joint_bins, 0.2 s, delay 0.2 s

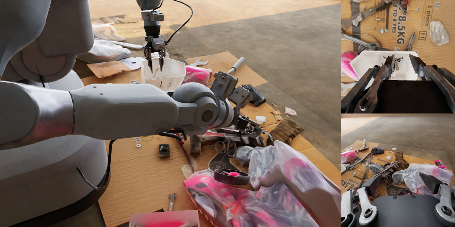R joints -95 54 39 107 28 -20 -14, 417 -326 220, 78 24 -59, 28 -96 -2, 101. L joints -34 -51 123 -98 -54 14 16, 363 202 151, -1 -22 -98, -100 1 1, 41. Camera -64 -801 718, 36 72 -59, 90 -44 1

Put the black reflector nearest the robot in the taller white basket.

128 128 128 128 128 128 128 255 136 125 116 125 132 136 126 128
